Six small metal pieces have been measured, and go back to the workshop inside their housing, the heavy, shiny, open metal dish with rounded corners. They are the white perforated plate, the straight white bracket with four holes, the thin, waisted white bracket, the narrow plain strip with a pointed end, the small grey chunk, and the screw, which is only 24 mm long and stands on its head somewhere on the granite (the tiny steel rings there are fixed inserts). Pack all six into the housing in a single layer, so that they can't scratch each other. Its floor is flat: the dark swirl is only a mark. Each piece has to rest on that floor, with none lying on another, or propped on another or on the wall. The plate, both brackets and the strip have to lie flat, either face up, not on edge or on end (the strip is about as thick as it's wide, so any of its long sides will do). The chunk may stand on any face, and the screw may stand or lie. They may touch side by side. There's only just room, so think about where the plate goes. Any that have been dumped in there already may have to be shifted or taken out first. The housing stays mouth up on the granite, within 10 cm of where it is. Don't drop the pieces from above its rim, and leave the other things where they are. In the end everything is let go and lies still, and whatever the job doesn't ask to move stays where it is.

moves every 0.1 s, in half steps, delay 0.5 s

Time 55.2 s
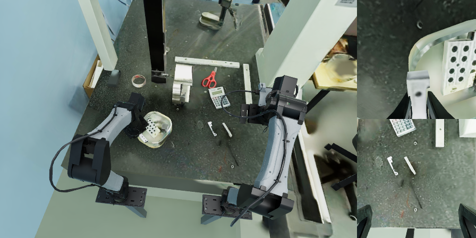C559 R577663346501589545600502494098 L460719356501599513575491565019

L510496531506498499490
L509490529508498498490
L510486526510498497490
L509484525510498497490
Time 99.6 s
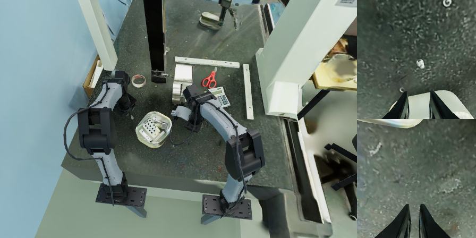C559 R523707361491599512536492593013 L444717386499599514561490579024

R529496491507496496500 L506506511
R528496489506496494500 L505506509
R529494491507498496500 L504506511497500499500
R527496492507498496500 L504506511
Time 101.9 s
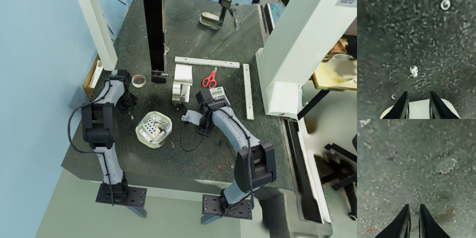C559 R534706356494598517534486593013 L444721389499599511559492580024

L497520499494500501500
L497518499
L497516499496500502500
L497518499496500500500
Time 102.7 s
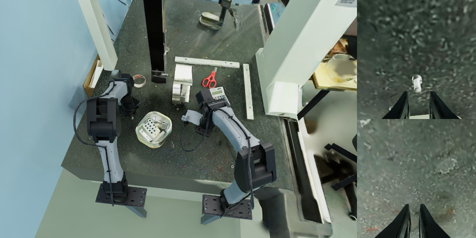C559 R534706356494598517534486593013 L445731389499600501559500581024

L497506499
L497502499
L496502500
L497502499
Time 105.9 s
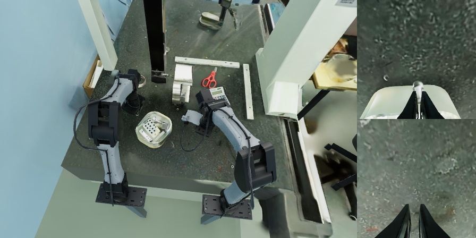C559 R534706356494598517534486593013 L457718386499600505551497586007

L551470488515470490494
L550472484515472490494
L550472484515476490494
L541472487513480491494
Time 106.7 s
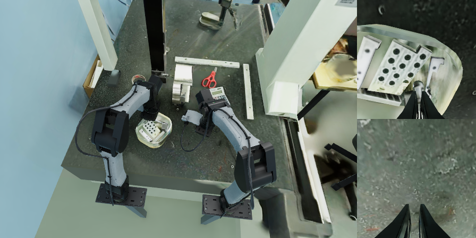C559 R534706356494598517534486593013 L477718376502600506527494596007

L505496509
L504500511503498501494
L505504513
L504500511
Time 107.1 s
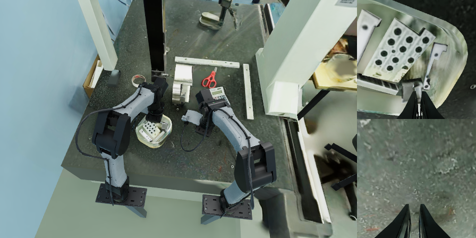C559 R534706356494598517534486593013 L481718375503600508521492597007

L506490511
L506484511508500498494
L506484511508500498494
L506484511508500498494
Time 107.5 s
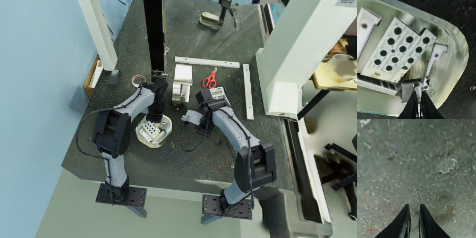C559 R534706356494598517534487593013 L481719375502600506520493598007

L506484511506500499494
L505484509506500499494
L504486507
L501492502
L498494501
L500494500
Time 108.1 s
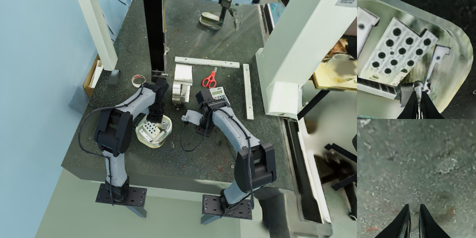C559 R534706356494598517534487593013 L481720376502600506519494598007

L500494500
L500494500
L500494500
L500494500
L500494500
L500496500
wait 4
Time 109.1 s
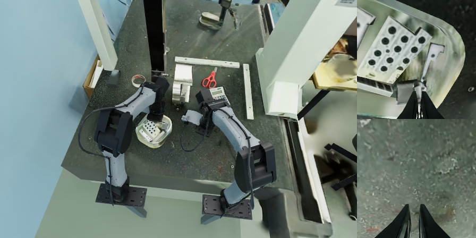C559 R534706356494598517534487593013 L481719377502600508519492598007

L497500499499500498494
L496502500
L496508500
L497516499495502498494
L499528498491502500494
L498538496489502501494
L498546496486502503494
L498546496486502503494
L498546496486502503494
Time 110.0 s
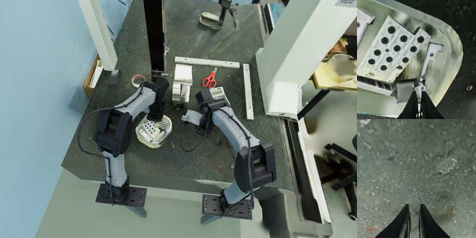C559 R534706356494598517534487593013 L482718377502600509519491598007

L499540498488500502494
L499540498488500502494
L499540498488502502494
L499540498488502502494
L499538498489502501494
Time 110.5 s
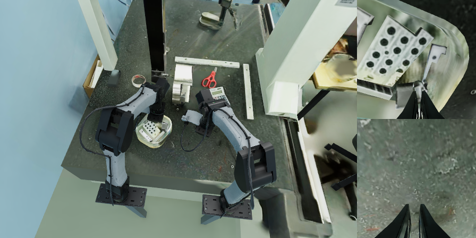C559 R534706356494598517534487593013 L481721377501600506519494598007

L499532498491500500494
L499528498491500500494
L499528498491502500494
L498528496491502500494
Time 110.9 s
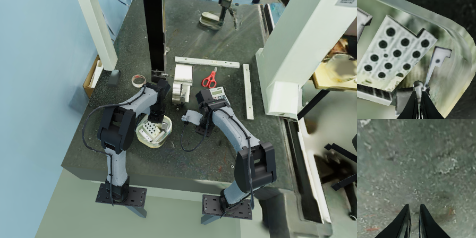C559 R534706356494598517534487593013 L481724376500600503520497598007

L498526496491502500494
L498526496491502500494
L498522496493500499494
L499512498
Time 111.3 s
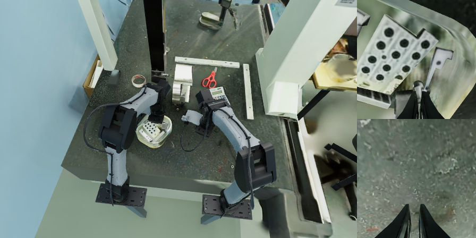C559 R534706356494598517534487593013 L481725377500600503520497598007

hold
hold
hold
hold
hold
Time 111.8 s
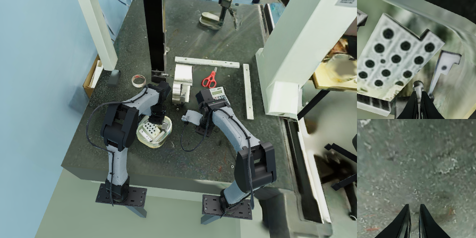C559 R534706356494598517534487593013 L481728376499600499520501598007

L500500500500500500514
L498500501500500500507
L500500500500500500505
hold
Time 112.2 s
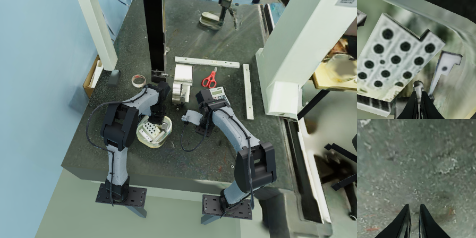C559 R534706356494598517534487593013 L481728376500600499520501598007

hold
hold
hold
L500476500506500499500
L501450502513500495500
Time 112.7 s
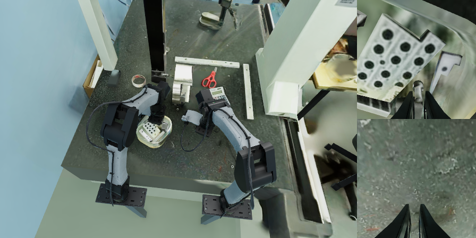C559 R534706356494598517534487593013 L481728376500600499520501598014

L502416499513500495500
L501382497511500496500
L504374477502500499500
L506386453491500505500
L501430443486500508500
L496464447486498508500
L493482458491498505500
L492482473
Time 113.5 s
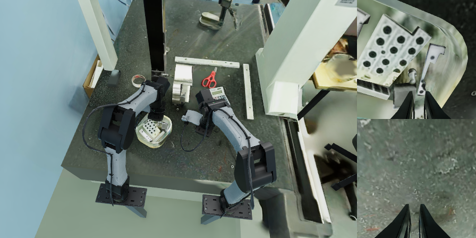C559 R534706356494598517534487593013 L483715379503600506520494598014

L496482480
L497482481
L498484483
L498492488
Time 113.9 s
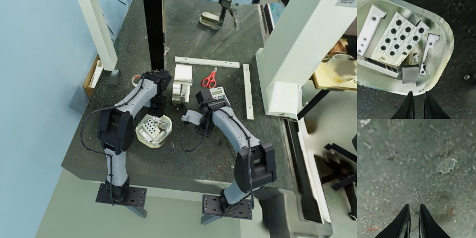C559 R534706356494598517534487593013 L483709375501600501521499598014

L498500492
L498506496
L498506501
L498506501
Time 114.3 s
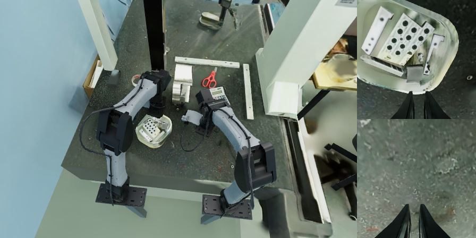C559 R534706356494598517534487593013 L483706373501600501520499598014

L498504501
L499504503
L500502504
L500502504
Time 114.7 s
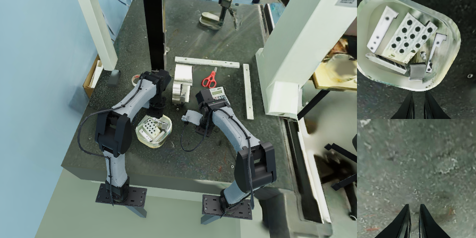C559 R534706356494598517534487593013 L482706372501600500519500598014

L500502504
L502502504
hold
hold
hold
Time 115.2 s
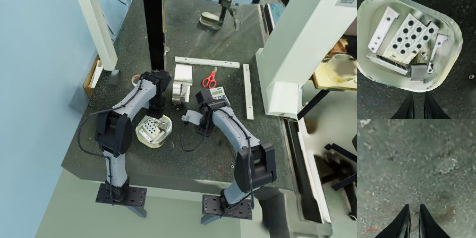C559 R534706356494598517534487593013 L482706372500600500519500598014

hold
hold
hold
hold
